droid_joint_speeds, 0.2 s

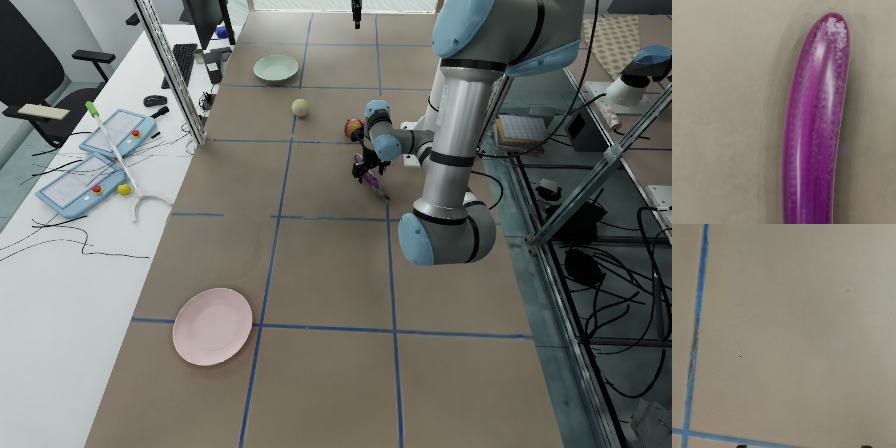R joints 63 -109 129 -88 131 27, 330 -576 220, -6 2 -100, 12 -99 -2, 76. L joints -19 -105 -113 -96 -103 -16, 270 226 35, 0 1 -100, -88 -48 0, 88. Camera 369 1114 1016, 2 -56 -83, -100 -3 0

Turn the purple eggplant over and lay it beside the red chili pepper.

[0.00, 0.00, 0.00, 0.00, 0.00, 0.00, 0.13, 0.00, -0.01, 0.04, -0.03, 0.00, 0.00, 0.00]
